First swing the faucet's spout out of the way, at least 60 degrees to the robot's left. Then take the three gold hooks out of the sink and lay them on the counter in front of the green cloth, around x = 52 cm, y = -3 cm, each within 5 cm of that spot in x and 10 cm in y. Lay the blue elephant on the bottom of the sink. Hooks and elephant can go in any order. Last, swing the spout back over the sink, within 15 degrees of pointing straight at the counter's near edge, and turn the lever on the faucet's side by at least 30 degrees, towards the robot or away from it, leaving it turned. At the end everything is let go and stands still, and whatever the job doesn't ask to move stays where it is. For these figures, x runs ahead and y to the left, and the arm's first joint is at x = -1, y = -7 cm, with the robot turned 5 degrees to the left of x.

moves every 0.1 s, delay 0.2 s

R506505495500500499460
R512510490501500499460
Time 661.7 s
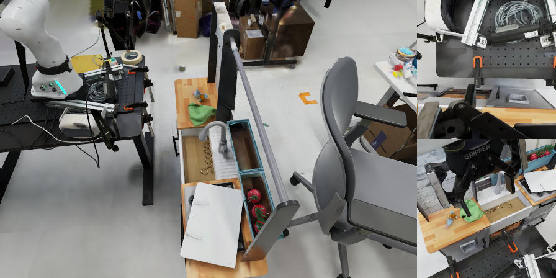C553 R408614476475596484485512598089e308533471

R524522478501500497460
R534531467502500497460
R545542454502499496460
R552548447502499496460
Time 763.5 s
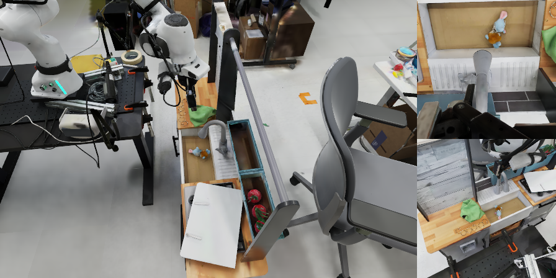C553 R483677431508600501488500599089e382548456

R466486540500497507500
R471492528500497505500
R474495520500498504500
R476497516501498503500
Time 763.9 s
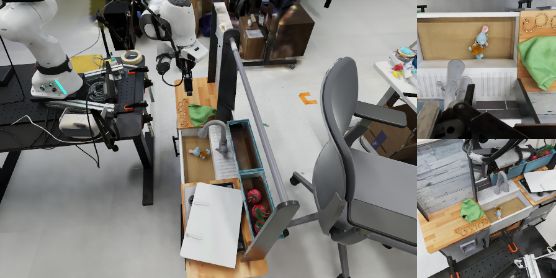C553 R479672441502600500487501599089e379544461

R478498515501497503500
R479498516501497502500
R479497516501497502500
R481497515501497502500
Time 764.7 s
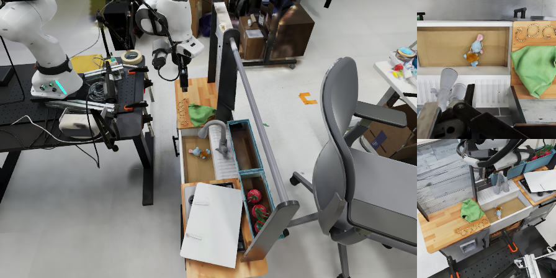C553 R473671445500600499486501599089e375542463

R502503499
R503502499
R504501499
R504501499
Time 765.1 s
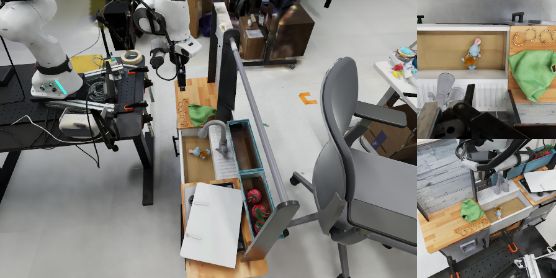C553 R472671446499600500486500599089e374541463

R504501499
R504501499
R504501499
R504501500
R504502500
R504502500
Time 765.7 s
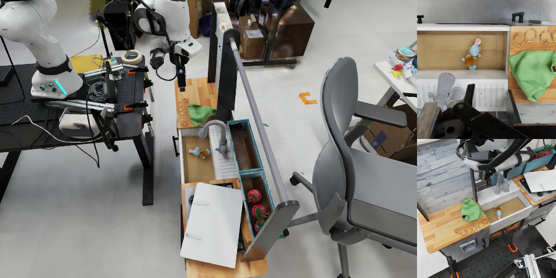C553 R472671445499600500485500599089e374541463

R503502500
R502502500
hold
hold
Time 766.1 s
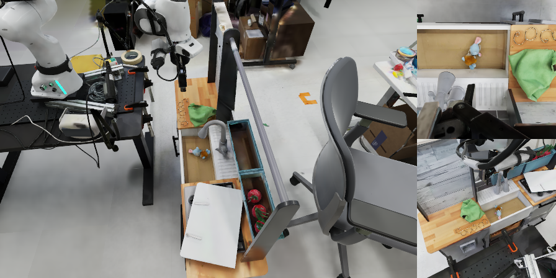C553 R473671445499600500485500599089e375542463

hold
hold
hold
hold
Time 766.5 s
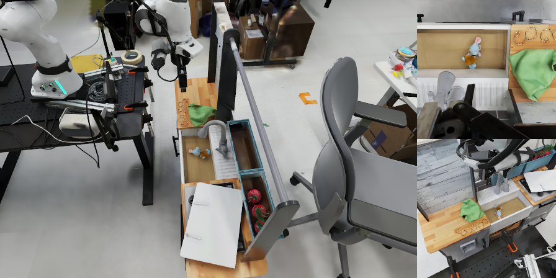C553 R473672445499600500485500599089e375542463

hold
hold
hold
hold
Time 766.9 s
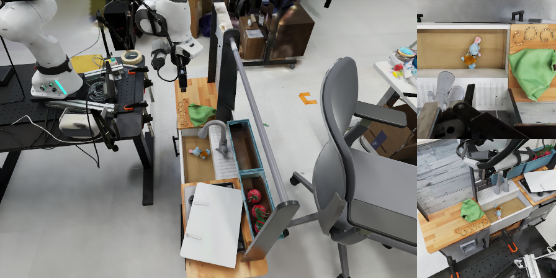C553 R473672445499600500485500599089e375542463

hold
hold
hold
hold
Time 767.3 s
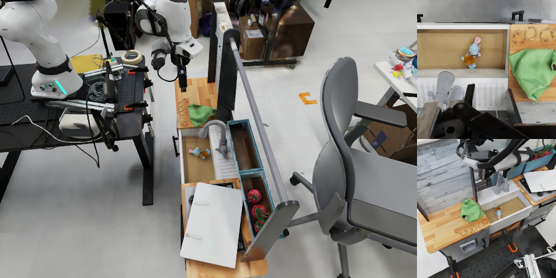C553 R473672445499600500485500599089e375542463

hold
hold
hold
hold
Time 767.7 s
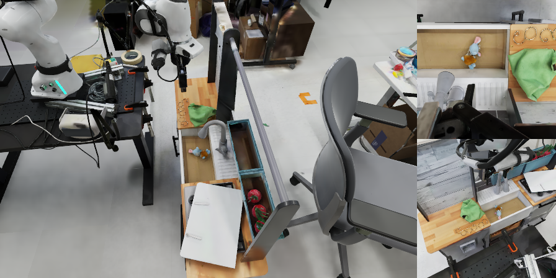C553 R473672445499600500485500599089e375542463

done
